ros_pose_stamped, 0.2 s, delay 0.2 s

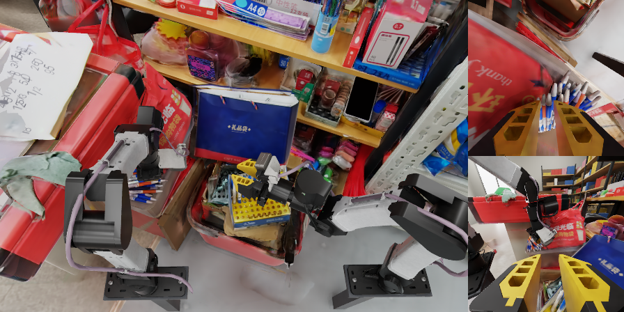R 223 71 191, 44 90 -2, 90 -44 0, 25. L 296 318 66, 16 13 -98, -97 -18 -18, 17. Camera -158 87 959, 49 0 -87, -1 -100 0
right_pose: {position: {x: 0.2225, y: 0.0712, z: 0.1914}, orientation: {x: -0.606, y: -0.377, z: -0.593, w: 0.372}}
right_gripper: {position: 0.0248}
left_pose: {position: {x: 0.2957, y: 0.3179, z: 0.0659}, orientation: {x: -0.767, y: 0.633, z: -0.018, w: 0.103}}
left_gripper: {position: 0.0169}

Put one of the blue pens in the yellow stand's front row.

right_pose: {position: {x: 0.2225, y: 0.0712, z: 0.1915}, orientation: {x: -0.606, y: -0.377, z: -0.593, w: 0.373}}
right_gripper: {position: 0.0243}
left_pose: {position: {x: 0.2937, y: 0.3166, z: 0.0579}, orientation: {x: -0.764, y: 0.638, z: -0.007, w: 0.094}}
left_gripper: {position: 0.0173}
